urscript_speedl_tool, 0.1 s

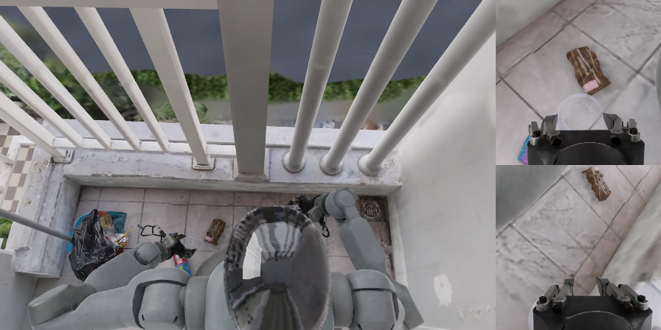R 153 1374 358, -46 87 18, -54 -44 72, 33. L -262 1485 235, 34 89 29, 66 -1 -75, 69. Camera 1555, -1 93 37, 100 1 0

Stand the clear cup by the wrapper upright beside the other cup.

speedl(in_tool([0.071, 0.058, -0.005, -0.19, 0.23, 0.20]), a=5) # right
rq_move(166) # right
speedl(in_tool([0.078, 0.004, -0.079, -0.12, 0.07, -0.09]), a=5) # left
rq_move(108) # left
